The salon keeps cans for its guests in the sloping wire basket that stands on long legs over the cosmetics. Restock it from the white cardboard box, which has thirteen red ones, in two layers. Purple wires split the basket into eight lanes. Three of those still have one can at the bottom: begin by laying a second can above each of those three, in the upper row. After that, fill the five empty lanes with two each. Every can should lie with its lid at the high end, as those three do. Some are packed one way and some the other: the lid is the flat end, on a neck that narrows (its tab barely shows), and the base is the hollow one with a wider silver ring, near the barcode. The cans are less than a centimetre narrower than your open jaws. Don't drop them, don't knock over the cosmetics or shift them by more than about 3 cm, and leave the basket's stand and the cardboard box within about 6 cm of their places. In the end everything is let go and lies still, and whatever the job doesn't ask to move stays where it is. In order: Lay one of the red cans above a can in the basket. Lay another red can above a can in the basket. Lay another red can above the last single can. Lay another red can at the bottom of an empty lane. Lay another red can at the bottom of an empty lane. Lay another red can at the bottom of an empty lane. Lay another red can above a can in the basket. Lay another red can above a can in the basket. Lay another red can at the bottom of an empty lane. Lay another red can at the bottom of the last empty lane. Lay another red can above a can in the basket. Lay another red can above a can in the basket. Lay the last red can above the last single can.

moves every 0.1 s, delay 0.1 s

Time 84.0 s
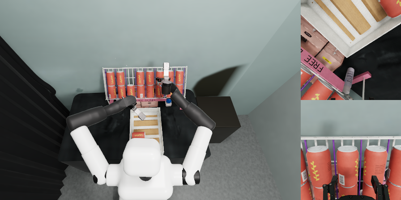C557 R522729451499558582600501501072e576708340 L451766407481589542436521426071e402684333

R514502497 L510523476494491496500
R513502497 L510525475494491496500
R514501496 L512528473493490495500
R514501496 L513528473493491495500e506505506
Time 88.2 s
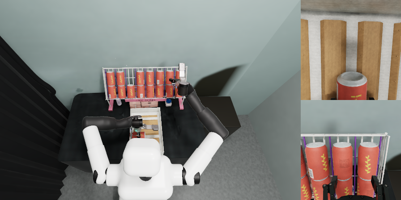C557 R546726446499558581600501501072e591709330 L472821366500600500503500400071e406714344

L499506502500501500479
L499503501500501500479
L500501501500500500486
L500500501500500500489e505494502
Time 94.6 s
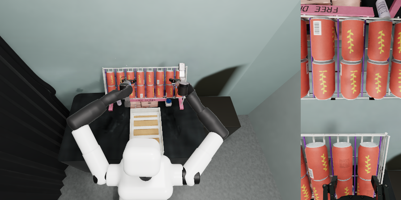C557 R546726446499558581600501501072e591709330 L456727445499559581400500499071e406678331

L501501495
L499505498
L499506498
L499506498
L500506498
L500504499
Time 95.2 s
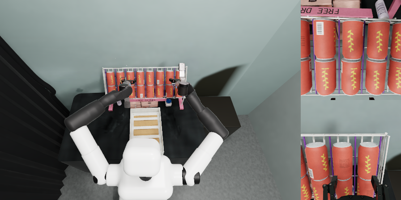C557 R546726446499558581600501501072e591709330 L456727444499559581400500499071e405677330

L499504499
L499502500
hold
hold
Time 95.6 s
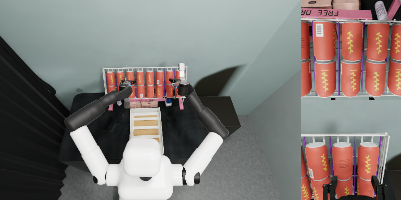C557 R546726446499558581600501501072e591709330 L456727443499559580400500499071e405677330

hold
hold
hold
hold
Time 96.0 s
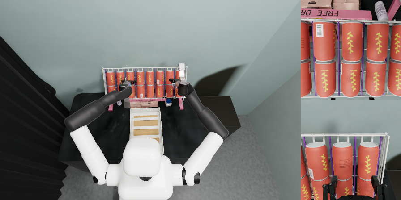C557 R546726446499559581600501501072e591709330 L456728443499560580400500499071e405677330

hold
hold
hold
hold
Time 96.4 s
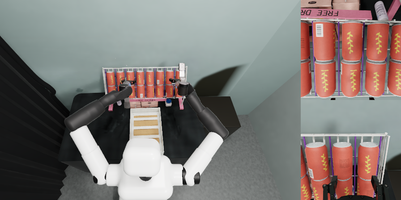C557 R546726446499559581600501501072e591709330 L456727444499560580400500499071e405677330

hold
hold
hold
hold
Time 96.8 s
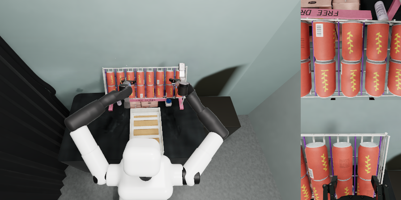C557 R546726446499559581600501501072e591709330 L456727444499560580400500499071e405677330

done
